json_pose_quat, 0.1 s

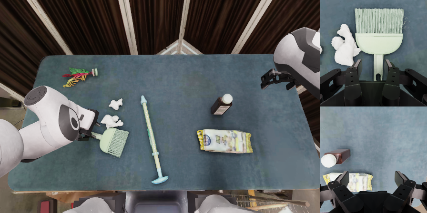R 439 -448 267, 0 0 -100, -5 -100 0, 85. L 341 261 77, -5 -17 -98, -96 28 0, 42. Camera 133 -21 850, 38 -1 -93, -2 -100 0
{"right": {"position": [0.439, -0.448, 0.267], "rotation": [0.001, -1.000, 0.026, -0.002], "gripper": 0.085}, "left": {"position": [0.341, 0.261, 0.077], "rotation": [0.072, 0.596, -0.798, 0.055], "gripper": 0.042}}

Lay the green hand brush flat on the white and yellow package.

{"left": {"position": [0.330, 0.267, 0.079], "rotation": [0.068, 0.594, -0.800, 0.051]}}
